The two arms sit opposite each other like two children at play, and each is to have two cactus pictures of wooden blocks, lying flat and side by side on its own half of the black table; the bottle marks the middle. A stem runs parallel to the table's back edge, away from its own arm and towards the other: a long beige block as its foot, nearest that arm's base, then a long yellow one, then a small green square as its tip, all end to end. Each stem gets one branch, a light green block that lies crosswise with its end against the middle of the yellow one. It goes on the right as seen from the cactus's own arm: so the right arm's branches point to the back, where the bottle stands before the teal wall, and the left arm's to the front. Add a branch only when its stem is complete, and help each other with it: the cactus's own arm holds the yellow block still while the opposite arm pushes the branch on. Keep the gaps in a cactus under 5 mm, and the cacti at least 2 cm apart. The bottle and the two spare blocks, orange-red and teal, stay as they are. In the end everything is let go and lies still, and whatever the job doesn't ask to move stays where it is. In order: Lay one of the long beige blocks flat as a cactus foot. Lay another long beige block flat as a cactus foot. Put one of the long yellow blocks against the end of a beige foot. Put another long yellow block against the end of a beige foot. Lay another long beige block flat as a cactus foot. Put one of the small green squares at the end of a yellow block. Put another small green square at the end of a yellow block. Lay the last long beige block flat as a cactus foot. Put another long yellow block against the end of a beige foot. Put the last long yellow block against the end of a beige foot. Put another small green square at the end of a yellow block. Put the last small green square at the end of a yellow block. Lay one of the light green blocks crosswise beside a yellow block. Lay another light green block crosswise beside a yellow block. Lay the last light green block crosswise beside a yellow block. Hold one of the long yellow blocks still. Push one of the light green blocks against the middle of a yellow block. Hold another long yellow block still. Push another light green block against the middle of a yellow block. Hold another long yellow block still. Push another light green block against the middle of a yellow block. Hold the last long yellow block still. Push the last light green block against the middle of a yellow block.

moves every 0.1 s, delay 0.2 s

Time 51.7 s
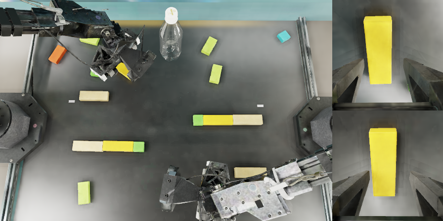C574 R527667241502600501520499598042 L464667332499600499439499421043

R496496495 L504494502
R498497495 L503495501
R499499497 L502496501
L501496501
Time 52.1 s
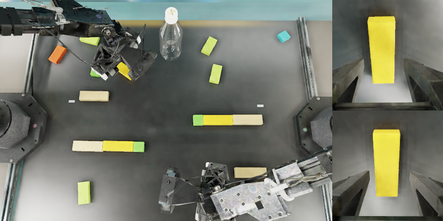C574 R526666240501600500519500598042 L465666332500600500439500421043

L501497501
L501498500
hold
hold
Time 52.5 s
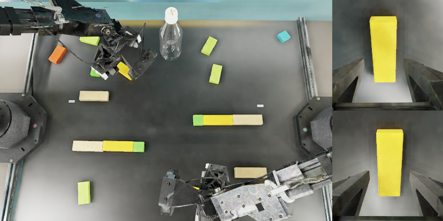C574 R526666240501600500519500598042 L466666333501600500439500421043

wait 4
R501504500 L500504500
R500507500 L500508500
R500509500 L500510500
R501510501 L498513499
R502511501 L496515497
R503511502 L495517497499500503500
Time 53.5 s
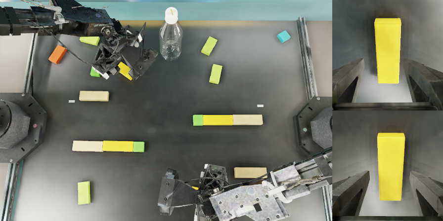C574 R525668239500600500519500598042 L467666333503600501439503421043

R504510502 L495516496499500503500
R505507502 L495513497499499503500
R504505502 L495510497498499503500
R504504502 L494509498498499503500
